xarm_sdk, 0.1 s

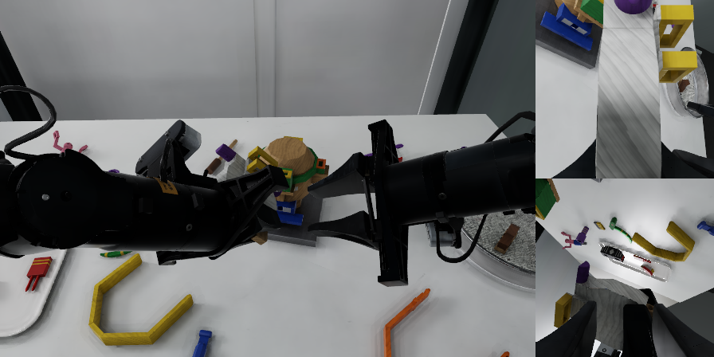R 275 -78 190, 30 79 -54, -92 9 -37, 36. L 272 -12 173, 48 -61 -63, -3 -73 69, 20. Camera -2 -21 470, 76 1 -65, 0 -100 -1
right.set_servo_cartesian([274.9, -78.1, 190.5, -145.2, 48.9, -67.9])
right.set_gripper_position(311)
left.set_servo_cartesian([272.4, -11.7, 173.2, 132.5, -21.6, 19.8])
left.set_gripper_position(169)

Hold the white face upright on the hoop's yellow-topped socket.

right.set_servo_cartesian([274.8, -78.3, 190.5, -145.3, 49.0, -67.9])
right.set_gripper_position(301)
left.set_servo_cartesian([273.8, -19.2, 175.5, 131.3, -9.2, 23.6])
left.set_gripper_position(0)
